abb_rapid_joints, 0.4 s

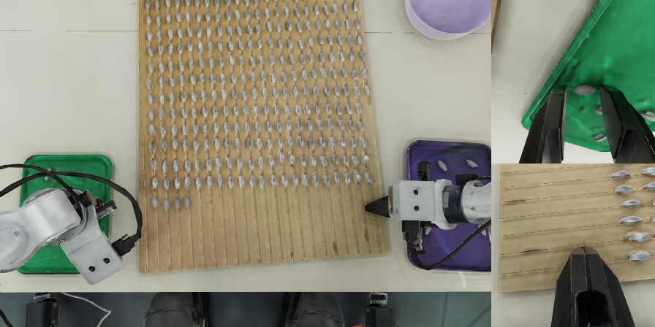R joints -26 -61 27 20 22 -15 74, 244 -180 17, 3 72 -69, 100 -1 3, 0. L joints -52 87 -67 -23 28 -10 -61, 230 226 16, 13 8 -99, -53 85 0, 24. Camera 146 12 721, 22 -1 -98, 2 -100 1
T_ROB_R: MoveAbsJ [-26.3,-61.2,27.4,20.2,21.5,-14.8,73.9], vmax, fine, tool0;
T_ROB_R: g_MoveTo 0.0;
T_ROB_L: MoveAbsJ [-52.4,86.5,-67.3,-22.9,28.2,-9.6,-60.6], vmax, fine, tool0;
T_ROB_L: g_MoveTo 24.3;

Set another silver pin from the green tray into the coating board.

T_ROB_R: MoveAbsJ [-25.8,-60.9,28.3,20.4,20.8,-13.6,73.7], vmax, fine, tool0;
T_ROB_L: MoveAbsJ [-52.6,86.3,-67.5,-22.3,28.2,-10.2,-61.1], vmax, fine, tool0;
T_ROB_L: g_MoveTo 10.0;
